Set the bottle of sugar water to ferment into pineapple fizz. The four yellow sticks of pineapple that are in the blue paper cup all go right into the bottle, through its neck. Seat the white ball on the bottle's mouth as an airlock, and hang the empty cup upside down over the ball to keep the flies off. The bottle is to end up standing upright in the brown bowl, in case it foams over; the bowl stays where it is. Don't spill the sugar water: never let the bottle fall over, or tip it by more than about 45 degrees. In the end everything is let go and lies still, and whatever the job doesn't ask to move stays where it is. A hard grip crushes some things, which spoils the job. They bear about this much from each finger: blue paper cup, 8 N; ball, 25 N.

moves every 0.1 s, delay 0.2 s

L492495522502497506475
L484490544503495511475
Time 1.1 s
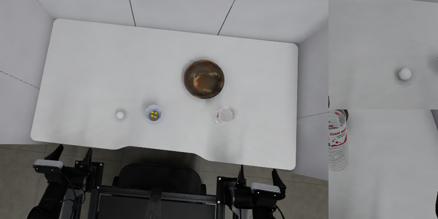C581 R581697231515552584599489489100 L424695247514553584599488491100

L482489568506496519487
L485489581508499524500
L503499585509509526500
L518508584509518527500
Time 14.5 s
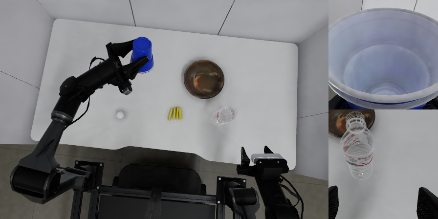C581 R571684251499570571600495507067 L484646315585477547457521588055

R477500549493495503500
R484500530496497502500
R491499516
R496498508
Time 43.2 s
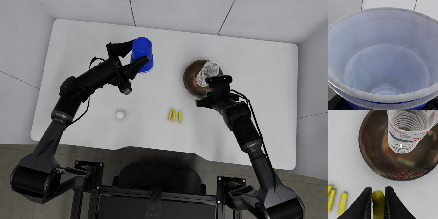C581 R541699299485586549598507519010 L484646315585477547457521588055

R510466523513498498490
R506479513508499498490
R503489508504499499504
R502491506503500500500
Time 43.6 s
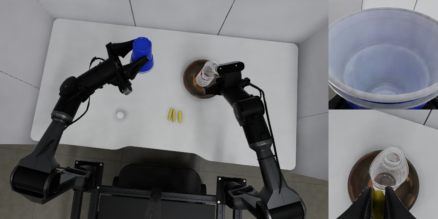C581 R545685310484575564597501523010 L484646315585477547457521588055

R502491506503500500500
R502492506503500500500
R502494505
R501497503502500500490
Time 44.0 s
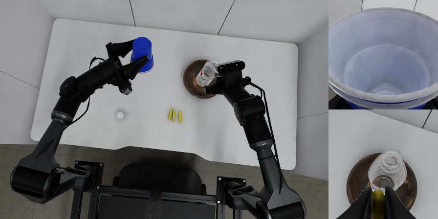C581 R545684310484574565597500524010 L484646315585477547457521588055

R500499502501500500504
hold
hold
hold
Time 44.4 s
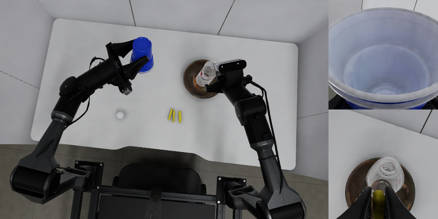C581 R546683311484573566597500524010 L484646315585477547457521588055

R497501513508500503500
R493502525516499505500
R493503531522499506500
R493504531524500507500
R496501525526500507500
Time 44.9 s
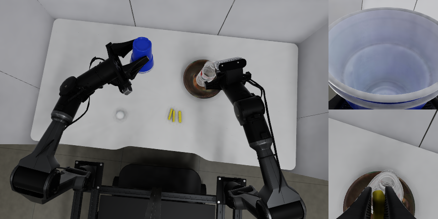C581 R545682316482564574597499525010 L484646315585477547457521588055

R498497520527501507500
R502494512527502507500
R505491507527502507500
R508491500527503507500
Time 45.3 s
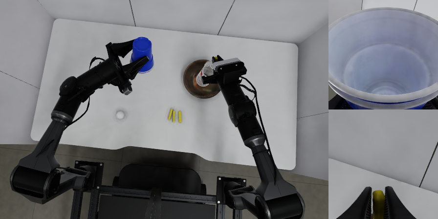C581 R543682325477538590597499525010 L484646315585477547457521588055

R510492494526503507500
R507500493518502505500
R505508494510502503500
R503517497504501501500
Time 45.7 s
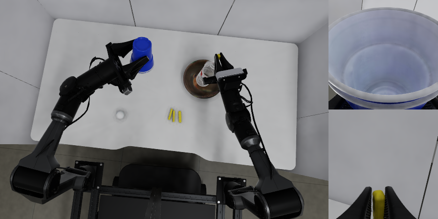C581 R545679326478508597597499523010 L484646315585477547457521588055

R502523498
R501526498
R501526498
R501519498
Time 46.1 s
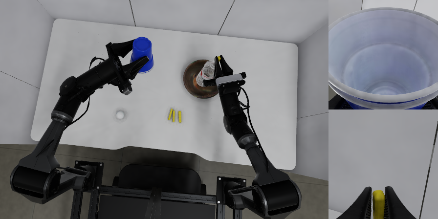C581 R545683325478501598598499522010 L484646315585477547457521588055

R501511497
R501506497
R501505498
R501505498
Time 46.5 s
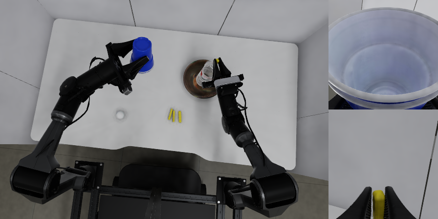C581 R545688325478501598598499522010 L484646315585477547457521588055

R501505498
R501504498
R501503498
R501502499
